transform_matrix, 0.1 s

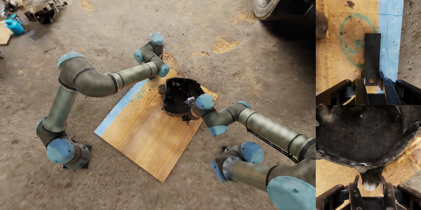R 221 -206 90, 8 4 -100, 36 -93 -1, 46. L 609 3 48, 0 0 -100, 56 83 0, 31. Camera -142 3 1117, 41 -1 -91, 1 -100 1
right matrix: 0.930 0.359 0.081 0.221 0.357 -0.933 0.044 -0.206 0.091 -0.012 -0.996 0.090; gripper: 0.046
left matrix: -0.832 0.555 0.002 0.609 0.555 0.832 -0.001 0.003 -0.002 0.000 -1.000 0.048; gripper: 0.031

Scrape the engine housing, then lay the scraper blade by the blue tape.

right matrix: 0.930 0.358 0.088 0.223 0.355 -0.934 0.046 -0.206 0.099 -0.012 -0.995 0.090; gripper: 0.018
left matrix: -0.831 0.556 0.000 0.609 0.556 0.831 0.000 0.004 -0.001 0.000 -1.000 0.047; gripper: 0.006
